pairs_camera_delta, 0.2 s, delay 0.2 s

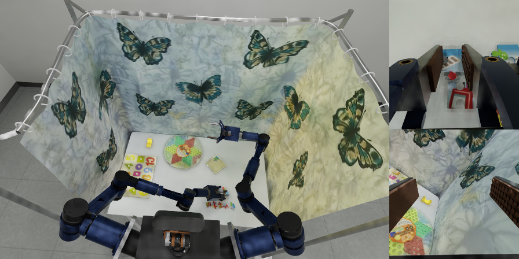R 83 4 1291, -99 -14 9, 13 -98 -12, 75. L 197 407 1374, 68 22 70, 29 79 -53, 21. Camera 1390, 2 -57 -82

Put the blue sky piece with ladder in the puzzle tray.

R: position x=-3 y=+2 z=+0 rotation rx=-0.2 ry=-0.1 rz=-0.1 grip=+1 | L: position x=-1 y=-24 z=+9 rotation rx=-0.1 ry=-1.5 rz=-2.1 grip=-3
